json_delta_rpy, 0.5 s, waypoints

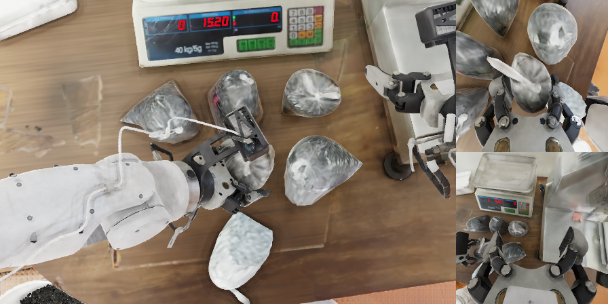R 454 -243 279, 81 11 -58, 14 -99 0, 119. L 367 -32 80, 19 -68 -71, -92 -38 12, 68. Camera 231 19 875, 21 -3 -98, -12 -99 0

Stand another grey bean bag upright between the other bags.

{"right": {"position": {"x": 0.1, "y": 0.4, "z": -0.7}, "rotation": {"roll": -0.3, "pitch": 0.4, "yaw": 0.5}}, "left": {"position": {"x": 0.0, "y": 0.7, "z": -20.3}, "rotation": {"roll": 0.0, "pitch": 0.2, "yaw": -0.1}, "grip": 0.86}}
